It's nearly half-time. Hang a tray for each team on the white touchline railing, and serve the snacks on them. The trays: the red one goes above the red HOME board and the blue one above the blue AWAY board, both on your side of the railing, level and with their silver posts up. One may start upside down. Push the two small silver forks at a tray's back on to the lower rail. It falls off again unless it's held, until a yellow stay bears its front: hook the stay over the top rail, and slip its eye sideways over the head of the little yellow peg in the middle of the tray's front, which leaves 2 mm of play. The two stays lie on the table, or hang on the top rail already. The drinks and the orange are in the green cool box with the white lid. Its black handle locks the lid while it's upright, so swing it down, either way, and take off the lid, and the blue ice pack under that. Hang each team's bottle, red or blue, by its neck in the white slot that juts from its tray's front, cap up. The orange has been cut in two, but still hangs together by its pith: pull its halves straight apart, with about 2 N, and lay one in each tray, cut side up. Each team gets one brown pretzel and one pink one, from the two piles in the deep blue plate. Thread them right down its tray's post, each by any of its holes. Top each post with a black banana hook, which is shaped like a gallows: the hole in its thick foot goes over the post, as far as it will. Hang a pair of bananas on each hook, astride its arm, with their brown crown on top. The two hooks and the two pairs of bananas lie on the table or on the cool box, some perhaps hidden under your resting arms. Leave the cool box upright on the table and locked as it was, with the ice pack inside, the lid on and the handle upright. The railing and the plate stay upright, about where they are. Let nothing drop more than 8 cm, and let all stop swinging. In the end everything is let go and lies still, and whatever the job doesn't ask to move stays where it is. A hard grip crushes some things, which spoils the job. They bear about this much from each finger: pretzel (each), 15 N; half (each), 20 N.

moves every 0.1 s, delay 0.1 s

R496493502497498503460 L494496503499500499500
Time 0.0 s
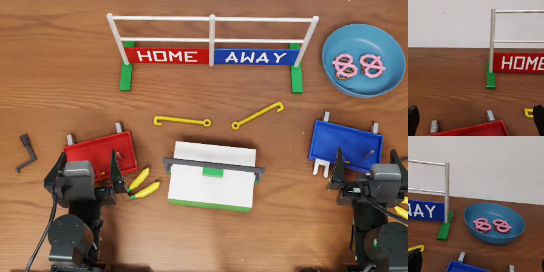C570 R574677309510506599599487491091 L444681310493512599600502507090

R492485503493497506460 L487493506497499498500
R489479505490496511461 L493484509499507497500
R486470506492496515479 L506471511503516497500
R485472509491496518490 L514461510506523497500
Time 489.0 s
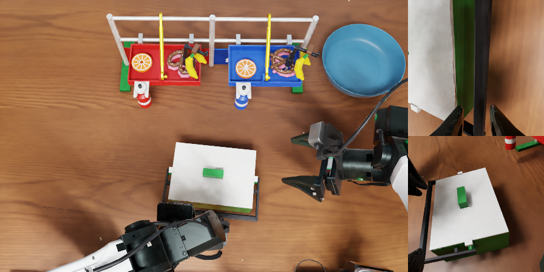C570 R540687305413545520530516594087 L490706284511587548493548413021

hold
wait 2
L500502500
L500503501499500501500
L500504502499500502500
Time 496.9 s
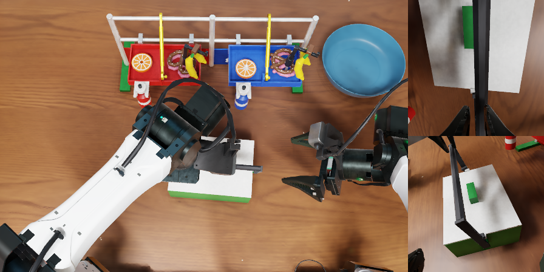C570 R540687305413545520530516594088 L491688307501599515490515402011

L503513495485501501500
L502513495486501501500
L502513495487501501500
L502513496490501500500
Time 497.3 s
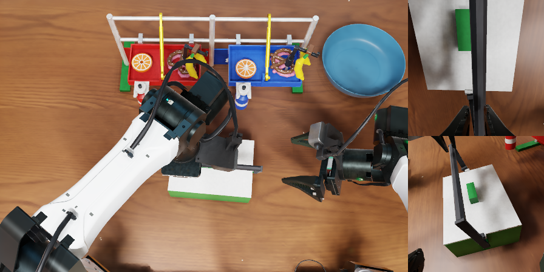C570 R540687305413545520530516594088 L492687307501600505490505401011

L501514496492501500500
L501513496493500501500
L500513496494500501500
L500514496494500501500
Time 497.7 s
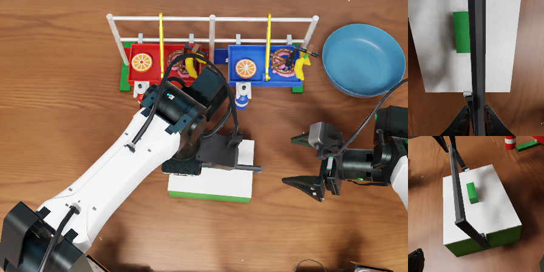C570 R540687305413545520530516594088 L493688307501600501489502401011

L499512496495500501500
L498509495496500502500
L498507496497500502500
L498505497
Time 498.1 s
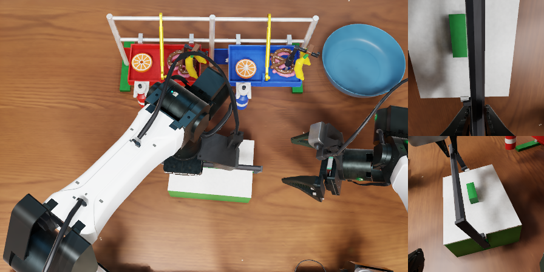C570 R540687305413545520530516594088 L493690307501600498490499401011

L498504497
L498503497
L499502498
L499502498
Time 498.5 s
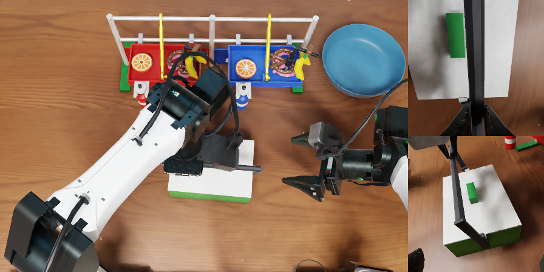C570 R540687305413545520530516594088 L493690307501600497490497401011

L499501498
hold
hold
hold
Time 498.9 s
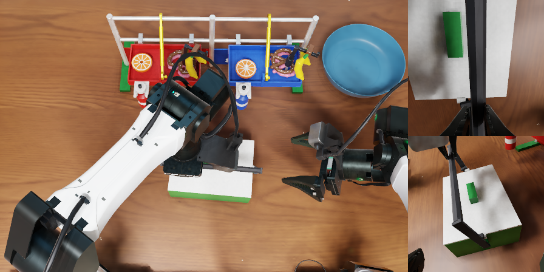C570 R540687305413545520530516594088 L492691306500600497490497401011

L501503500502500500505
L502506499505499500505
L501506500505499500500
L503501502505499499500
L506497504505499499500
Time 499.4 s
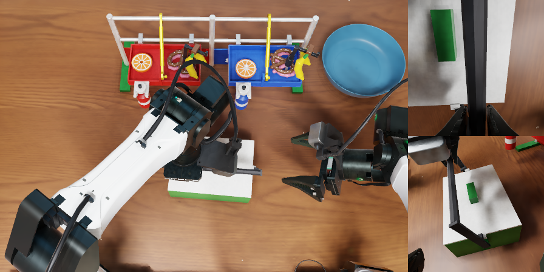C570 R540687305413545520530516594088 L492695305499600496490496401015

L510495506505500499500
L516495507505500499500
L521494510505500499500
L519494512505499498500
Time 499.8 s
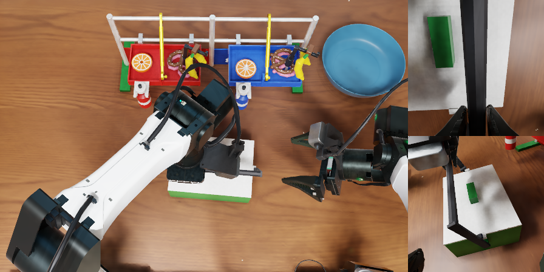C570 R540687305413545520530516594088 L494696304498600496489495401015

L520491514505499498500
L519490515505499498500
L521490514505499498500
L517491512505499498500
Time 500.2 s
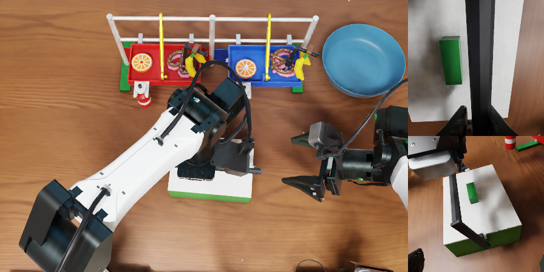C570 R540687305413545520530516594088 L498696306498600496490496401015

L514490512505499498500
L513490513505499498500
L512490513505500498500
L513491512505500498500
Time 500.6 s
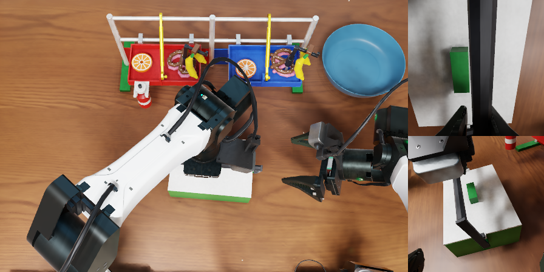C570 R540687305413545520530516594088 L501696307499600497490497401015

L514491512504500498500
L513491511504500498500
L510491510504500498500
L509491508505500498500
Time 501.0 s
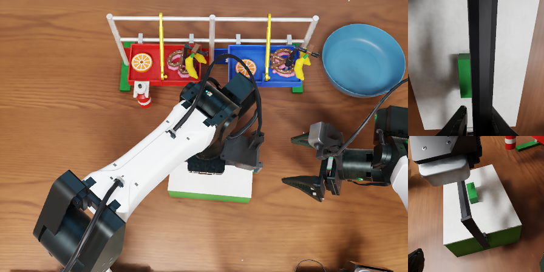C570 R540687305413545520530516594088 L502696308499600497490497401015

L508491508505500498500
L508491508504500498500
L507491508504500498500
L506493507504500499500
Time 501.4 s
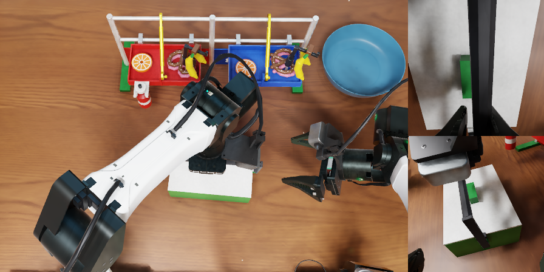C570 R540687305413545520530516594088 L503695309500600498490498401015

L503496504
L501498502
hold
hold
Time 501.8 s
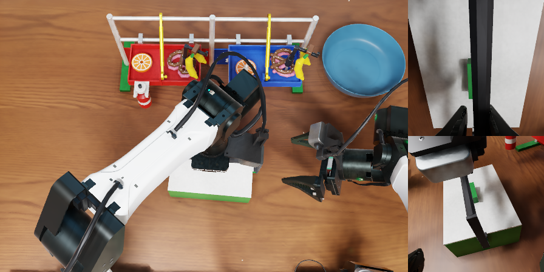C570 R540687305413545520530516594088 L505693310500600500490500400015

hold
L499500502500499500495
L499500503500499500495
L499500503500499500494
L499500502
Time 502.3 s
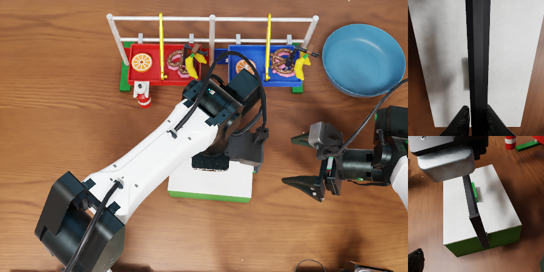C570 R540687305413545520530516594088 L505693310500600501491501400012

L498500502
L499500502
L499500502499500499505
hold
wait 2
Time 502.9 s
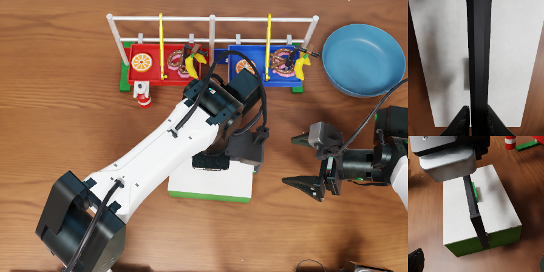C570 R540687305413545520530516594088 L505693311500600500491500400011

L499498500
L499497500
L501496499
L502494498
L502494495
L503493492
L503493489
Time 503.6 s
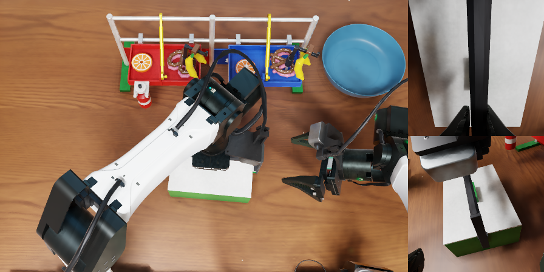C570 R540687305413545520530516594088 L505693311500600500491500400011

L502494487
L502494486
L502495485
L500496484
L499497484
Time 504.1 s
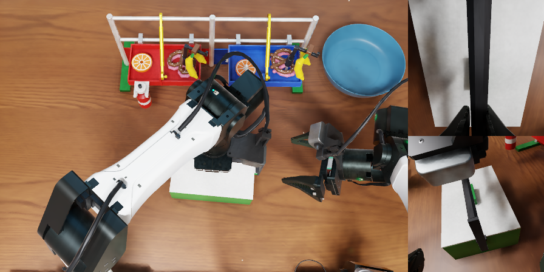C570 R540687305413545520530516594088 L506693309500600500491500400011

L499499485
L499500487
L499500489
L499500489
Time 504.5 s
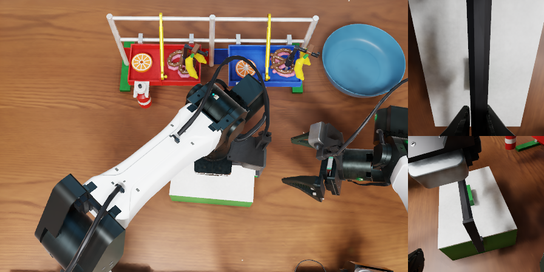C570 R540687305413545520530516594088 L505693308499600500491500400011

L498500489
L498500489
L499500489
L499500490
L500500493
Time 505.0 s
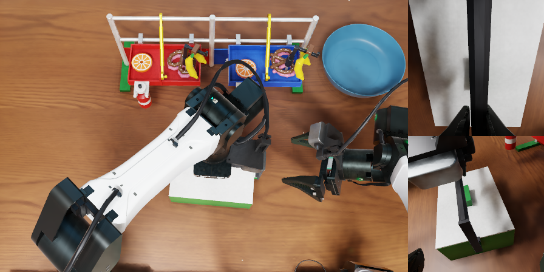C570 R540687305413545520530516594088 L505693307500600501491501400011

L500500495
L501500497
L501500498
hold
